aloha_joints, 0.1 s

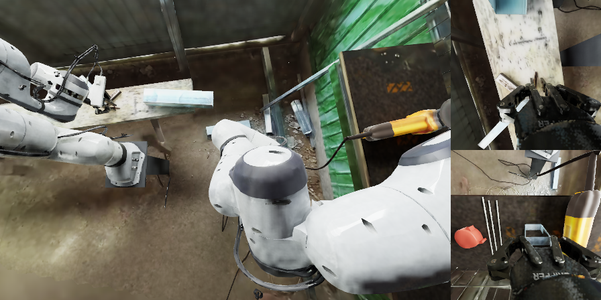R joints -27 -34 -56 -111 -28 90 3, -83 -757 435, 0 1 -100, 99 14 0, 51. L joints -9 1 26 -170 -44 161 -29, 260 377 17, -2 -23 -97, -100 4 1, 23. Camera -90 -208 936, 13 -1 -99, -1 -100 1
[-0.153, 0.019, 0.461, -2.961, -0.759, 2.816, -0.510, 0.26, -0.469, -0.589, -0.969, -1.946, -0.485, 1.579, 0.051, 0.58]

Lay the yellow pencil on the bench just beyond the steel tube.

[-0.153, 0.019, 0.461, -2.961, -0.759, 2.817, -0.510, 0.00, -0.479, -0.599, -0.964, -1.972, -0.495, 1.597, 0.059, 0.12]
